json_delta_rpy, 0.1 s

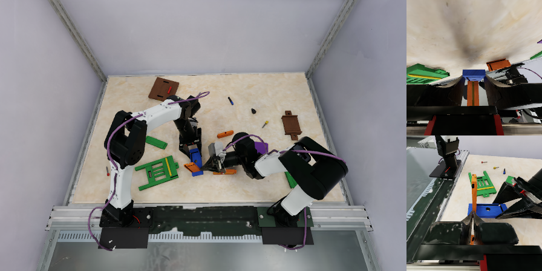R 173 5 81, -13 97 -19, 99 13 -1, 0. L 248 38 54, -31 -29 -90, 12 -96 26, 46. Camera -108 -19 862, 48 3 -88, 0 -100 -3

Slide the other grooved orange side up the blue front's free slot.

{"right": {"position": {"x": 1.1, "y": 0.6, "z": -0.2}}, "left": {"position": {"x": 0.1, "y": -0.7, "z": 1.0}, "rotation": {"roll": -0.5, "pitch": -0.2, "yaw": 0.0}, "grip": 0.39}}
